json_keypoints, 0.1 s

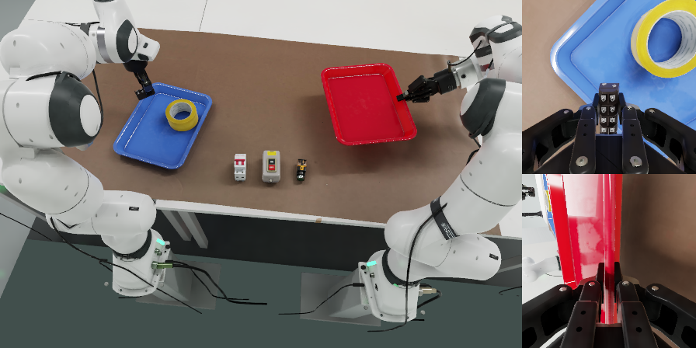R 540 -419 133, -17 83 -53, 10 -52 -85, 11. L 494 465 121, -1 0 -100, -79 -61 1, 25. Camera -235 9 988, 45 3 -89, 10 -100 2
{"right": {"points": [559.5, -518.6, 196.3, 538.0, -410.7, 145.9, 541.2, -427.1, 119.3]}, "left": {"points": [495.0, 465.4, 240.8, 476.4, 451.6, 121.0, 511.7, 479.0, 120.7]}}

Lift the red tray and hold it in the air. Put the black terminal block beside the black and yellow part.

{"right": {"points": [540.9, -497.8, 195.1, 533.4, -390.6, 140.8, 534.1, -401.0, 123.7]}, "left": {"points": [484.5, 426.0, 240.9, 476.9, 419.3, 120.9, 492.0, 432.4, 120.8]}}
